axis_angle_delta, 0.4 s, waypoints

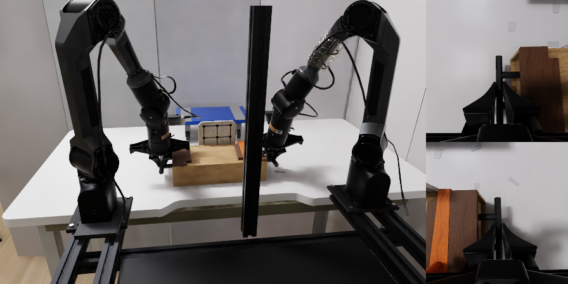R 232 -147 44, 44 1 -90, 1 -100 0, 12. L 227 183 45, 45 0 -90, 2 -100 0, 12. Camera -617 126 475, 91 -10 -40, -11 -99 0

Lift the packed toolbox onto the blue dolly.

right position: 0.9 -0.1 2.9; rotation: 0.02 0.32 -0.95 0.5; gripper: 0.0
left position: 0.9 0.0 2.9; rotation: -0.04 0.99 -0.10 0.2; gripper: 0.0
